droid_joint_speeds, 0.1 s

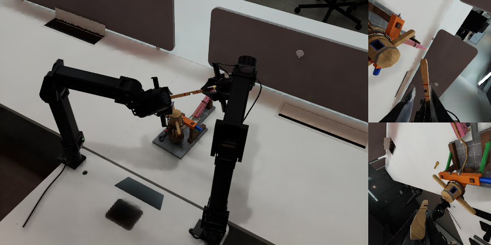R joints 15 101 105 -66 -50 55, 352 -69 266, 5 82 -58, -43 -50 -75, 11. L joints -70 89 81 -46 -56 -167, 266 17 256, 87 -1 -49, 44 47 77, 24. Camera -491 -472 1125, 58 33 -74, 50 -86 0

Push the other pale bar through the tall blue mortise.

[0.00, 0.00, 0.00, 0.00, 0.00, 0.00, 1.00, -0.02, -0.68, -1.07, 1.41, 0.14, 1.97, 0.73]
